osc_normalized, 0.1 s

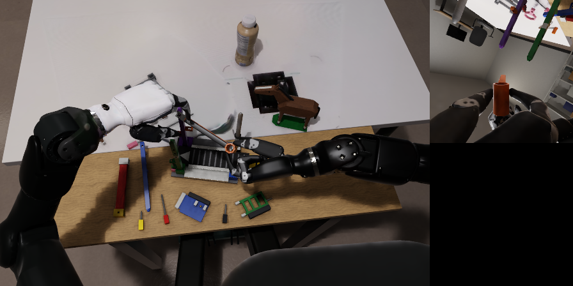R 406 8 260, 73 67 -15, -66 62 -43, 19, tips -1 95 170, -1 136 178, -14 100 120, -32 100 120, -50 102 118. L 436 104 317, -7 -57 -82, 68 -63 38, 28, tips -1 98 165, -5 144 174, 7 102 116, 26 106 115, 44 111 111. Camera 117 64 872, 44 -3 -90, -8 -100 0

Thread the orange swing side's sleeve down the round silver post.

[0.000, 0.000, 0.000, 0.000, 0.000, 0.000, 1.00, 0.000, 0.000, 0.000, 0.000, 0.000, 0.000, 0.000, 0.000, 0.000, 0.000, 0.000, 0.000, 0.000, 0.000, 0.000, -0.003, -0.038, -0.007, 0.034, 0.017, 0.003, 0.45, 0.000, 0.000, 0.000, 0.000, 0.000, 0.000, 0.000, 0.000, 0.000, 0.000, 0.000, 0.000, 0.000, 0.000, 0.000]
